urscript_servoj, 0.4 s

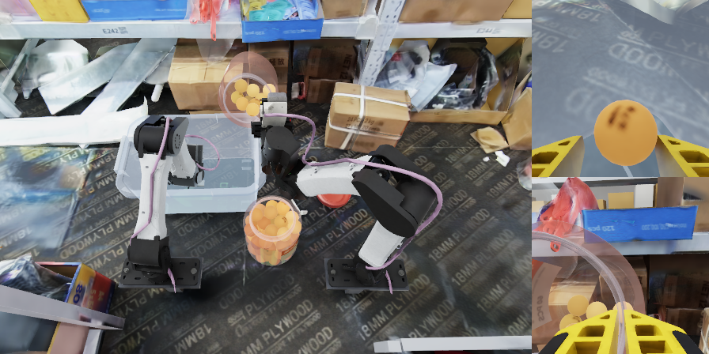R joints 51 94 44 58 49 -6, 362 -18 424, 100 3 9, 3 -100 -1, 3. L joints -5 149 55 43 -54 -48, 407 367 41, 44 77 -46, 88 -47 5, 46. Camera -197 -12 1011, 50 1 -86, 1 -100 0
servoj([0.8946, 1.6451, 0.7692, 1.0112, 0.8572, -0.0965]) # right
rq_move(246) # right
servoj([-0.0913, 2.5952, 0.9576, 0.7420, -0.9428, -0.8427]) # left
rq_move(130) # left

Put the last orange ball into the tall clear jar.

rq_move(255) # right
servoj([-0.0776, 2.6097, 0.9944, 0.7470, -0.9322, -0.8249]) # left
rq_move(127) # left
